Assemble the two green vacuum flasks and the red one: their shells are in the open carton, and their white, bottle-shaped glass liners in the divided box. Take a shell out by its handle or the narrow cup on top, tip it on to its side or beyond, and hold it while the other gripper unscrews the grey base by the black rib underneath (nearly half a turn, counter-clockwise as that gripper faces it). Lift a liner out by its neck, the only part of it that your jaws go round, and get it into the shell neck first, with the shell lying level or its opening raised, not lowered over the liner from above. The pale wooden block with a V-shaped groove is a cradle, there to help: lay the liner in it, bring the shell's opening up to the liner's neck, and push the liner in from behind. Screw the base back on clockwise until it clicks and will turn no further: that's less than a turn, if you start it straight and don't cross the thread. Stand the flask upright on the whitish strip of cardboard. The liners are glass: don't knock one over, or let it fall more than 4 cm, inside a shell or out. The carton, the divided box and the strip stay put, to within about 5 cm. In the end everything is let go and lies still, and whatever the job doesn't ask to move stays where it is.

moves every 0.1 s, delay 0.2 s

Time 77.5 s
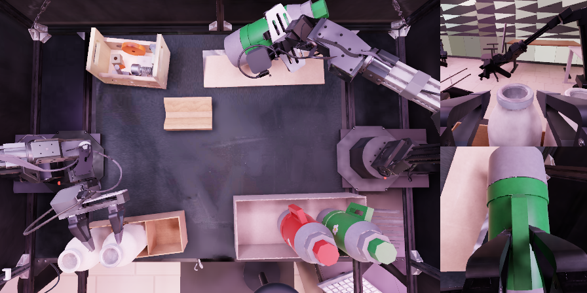C586 R528672335471589535449454573014 L435654202523500403597499523055

R492517496499500490490
R487512495500499488490
R481506493501497488490
R481506493501497487490
R487506495501498490490
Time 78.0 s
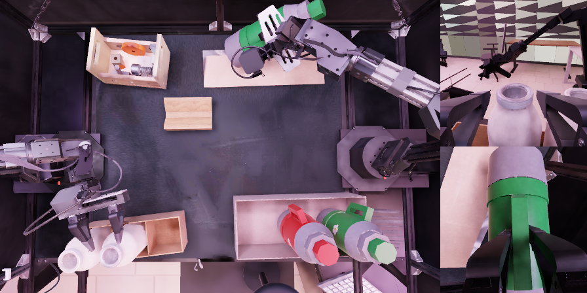C586 R526675334481592536444460573014 L435654202523500403597500523055

R487506495501498490490
R486507496502497488490
R485507494502496486490
R483506493503495486490
R483508492503494486490
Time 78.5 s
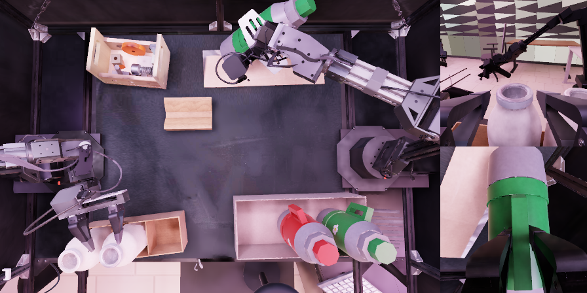C586 R519674333495592539435468569014 L435654202523500403597500523055

R485508493503494487490
R486509491503493486490
R486510490504492485490
R488510491503493487490
R489511490504492487490
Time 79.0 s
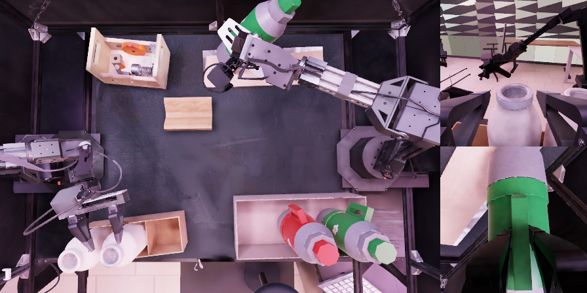C586 R513675331506590544425475562014 L435654202523500403597500523055

R488511489504491486490
R491512490504492487490
R492512489504492488490
R493512489504491488490
R493512489504492488490
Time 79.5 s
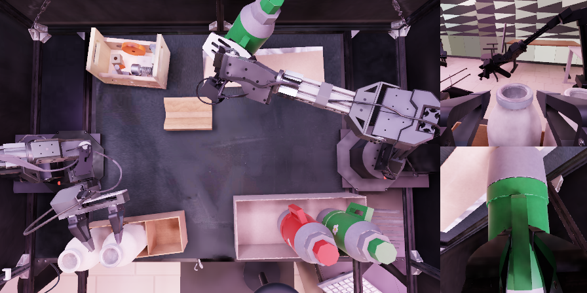C586 R508676328514585550416483552014 L435654202523500403597500523055

R494513489504492489490
R496513489504492489490
R497513488504491490490
R499513490504493491490
R500512490504493491490
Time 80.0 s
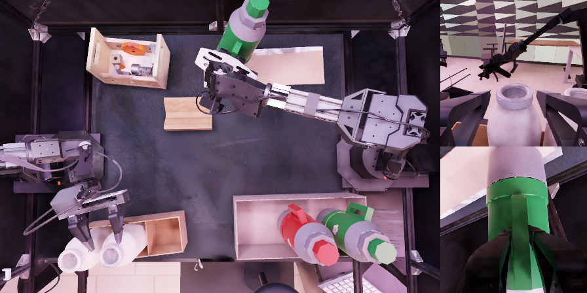C586 R505678324517580558409490540014 L435654202523500403597500523055

R500512490504493492490
R501512490504493491490
R502513491503493491490
R502512492503494492490
R502511493503495493490
